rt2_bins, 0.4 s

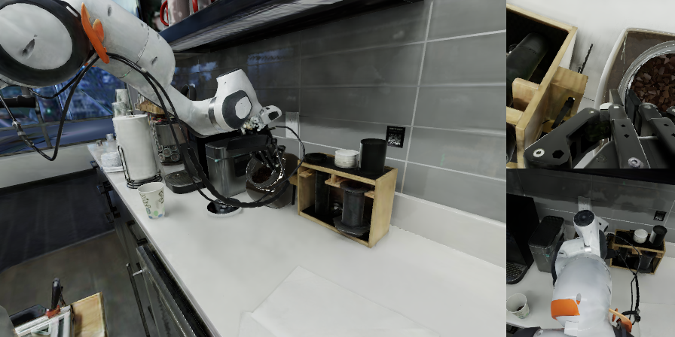R 719 156 158, 42 -3 -91, -37 91 -20, 10. Camera 228 -463 445, 51 79 -34, 83 -56 -6

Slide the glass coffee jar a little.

0 125 138 128 128 128 124 255
